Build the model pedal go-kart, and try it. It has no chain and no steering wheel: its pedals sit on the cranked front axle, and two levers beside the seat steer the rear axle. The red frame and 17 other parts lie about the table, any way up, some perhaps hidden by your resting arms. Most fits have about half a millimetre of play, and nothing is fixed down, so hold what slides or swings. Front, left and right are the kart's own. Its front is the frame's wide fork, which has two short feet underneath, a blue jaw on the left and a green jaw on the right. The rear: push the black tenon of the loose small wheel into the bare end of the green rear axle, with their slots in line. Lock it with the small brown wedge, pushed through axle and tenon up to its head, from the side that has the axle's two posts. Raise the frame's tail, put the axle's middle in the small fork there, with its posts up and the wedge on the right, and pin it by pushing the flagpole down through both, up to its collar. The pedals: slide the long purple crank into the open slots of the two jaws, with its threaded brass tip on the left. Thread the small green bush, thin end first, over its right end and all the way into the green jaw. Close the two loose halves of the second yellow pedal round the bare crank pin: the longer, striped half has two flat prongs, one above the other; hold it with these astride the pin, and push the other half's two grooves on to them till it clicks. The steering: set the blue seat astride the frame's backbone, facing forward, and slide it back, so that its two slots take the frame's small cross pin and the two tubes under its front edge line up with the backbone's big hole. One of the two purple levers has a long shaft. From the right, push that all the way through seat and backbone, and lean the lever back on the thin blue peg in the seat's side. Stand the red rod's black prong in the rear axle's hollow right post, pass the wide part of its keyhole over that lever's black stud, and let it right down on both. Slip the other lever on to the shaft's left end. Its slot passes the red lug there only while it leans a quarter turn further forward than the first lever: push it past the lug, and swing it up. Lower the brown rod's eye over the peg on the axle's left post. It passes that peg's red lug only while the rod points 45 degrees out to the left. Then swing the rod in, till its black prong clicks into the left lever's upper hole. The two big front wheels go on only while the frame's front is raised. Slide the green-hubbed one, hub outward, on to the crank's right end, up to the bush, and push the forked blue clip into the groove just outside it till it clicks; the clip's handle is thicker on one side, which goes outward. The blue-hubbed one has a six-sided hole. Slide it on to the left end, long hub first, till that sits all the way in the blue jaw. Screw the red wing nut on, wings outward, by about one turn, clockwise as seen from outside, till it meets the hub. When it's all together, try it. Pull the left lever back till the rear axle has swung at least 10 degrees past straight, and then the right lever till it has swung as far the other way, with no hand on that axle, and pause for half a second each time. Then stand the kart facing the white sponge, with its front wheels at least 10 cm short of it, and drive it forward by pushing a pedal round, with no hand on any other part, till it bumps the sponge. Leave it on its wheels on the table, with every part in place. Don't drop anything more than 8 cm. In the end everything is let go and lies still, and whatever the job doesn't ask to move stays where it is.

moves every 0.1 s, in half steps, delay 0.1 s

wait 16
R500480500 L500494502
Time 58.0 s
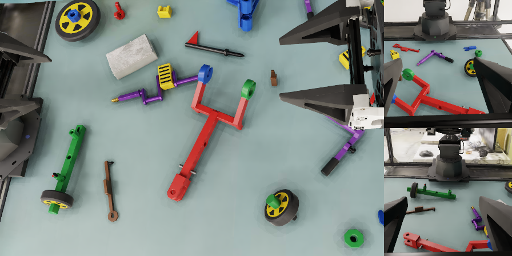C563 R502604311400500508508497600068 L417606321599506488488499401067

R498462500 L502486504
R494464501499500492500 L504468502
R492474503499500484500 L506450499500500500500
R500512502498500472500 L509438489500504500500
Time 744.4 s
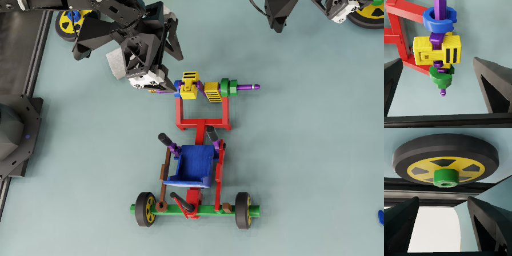C563 R543663379571570512485499599046 L455649342524596485511512599067

L502494498
L502494498
L502494498
L502494498
L502494498
L502494498
L502494498
L502494498
L502494498
L502494498
L502494498
R506508503498498502500 L506504496
R512516505 L510512495496498498500
R512512503 L508508495
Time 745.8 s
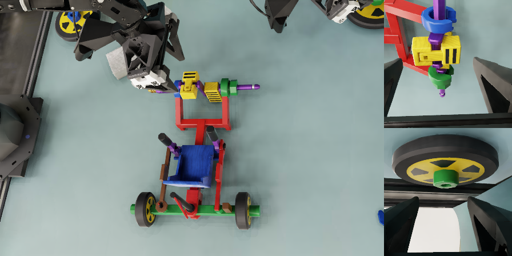C563 R543663379570570512484499599046 L456650342524596485511513599067

R512512503500498502500 L508508495496500498500
R512514503498498504500 L508508497496500498500
R514516503 L510510497
R514512503 L510508497
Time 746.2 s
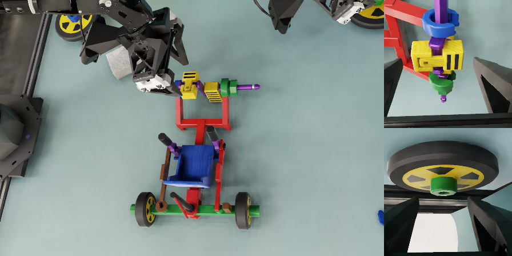C563 R545666380569572513483499599046 L456653341523596483511514598067

R514510501 L510504497
R512510501 L508504495
R514512499 L508504495
R510508499 L506502497
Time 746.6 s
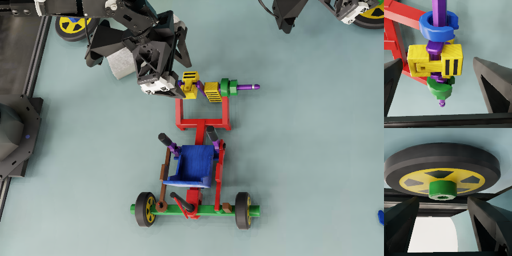C563 R547667380568572513483499598046 L457655341523596483511515598067

R508506499 L504498496
R506504497 L502496496
R504504498 L502494496
R504504498 L502494496
R504504498 L502494496
R504504498 L502494496
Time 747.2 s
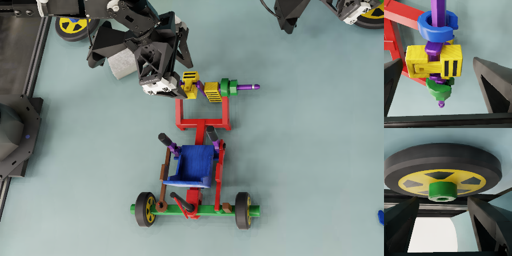C563 R547668380568572513482499598046 L458656341524596483510515598067

R504504498 L502494498
R504504498 L502494498
R504504500 L502494498
L502494498
L502494498
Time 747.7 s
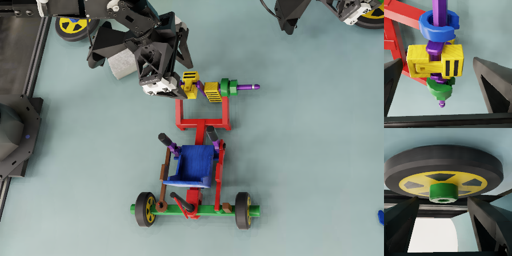C563 R547668380568572512483500598046 L458656341524596483510515598067

L500494500
hold
hold
hold
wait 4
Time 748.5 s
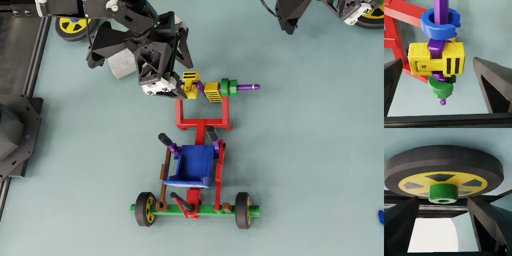C563 R548668380568572512483500599046 L458655341524595483511515598067

hold
R502502500 L500506498
R506504499 L502510498
R508508499 L502512498
R508508501 L502516496
R508508501 L502518496
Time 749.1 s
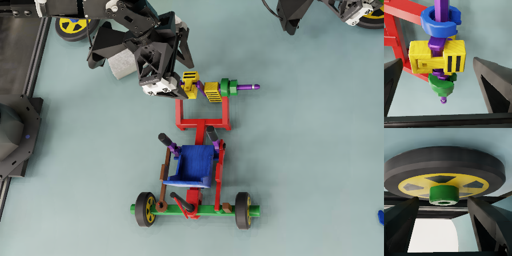C563 R549669380569572512483500599046 L459655341525595483511515598067

R508506501 L500522496
R508506501 L498524498
R506506501 L498524498
R504504502 L498522498
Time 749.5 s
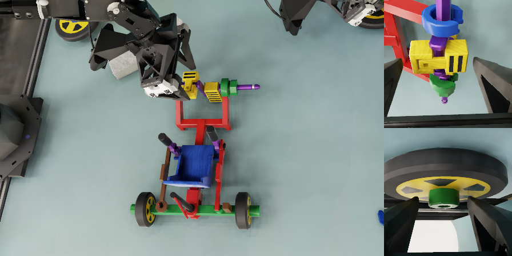C563 R550670381569572512483500599046 L459656340526595483511515598067

L496520500
L496518498
L496518500
L496516500
L494518501
L496516498
L496516500
L496516500
L496516500
L496516500
L496516500
L496516500
L496514500
L496516500
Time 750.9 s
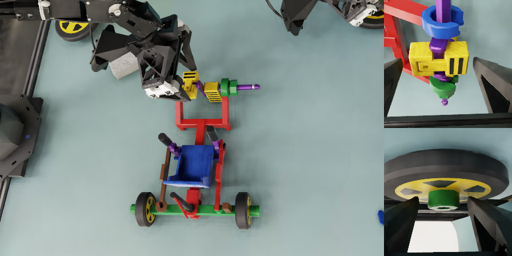C563 R550671381569572512483500599046 L459657340526595483511515598067

L496514500
L496512500
L496510500
L498510500
L498510500
L498510500
L498510500
L498510500
L498510500
L496508498
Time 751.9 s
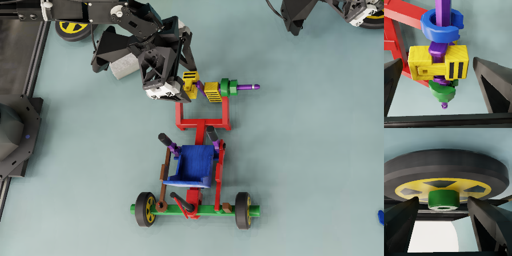C563 R550671381569572512483500599046 L459658340525595483511515598067

L496506500
L498506500
L498506500
L498506500
L498506500
L498506502
L498504500
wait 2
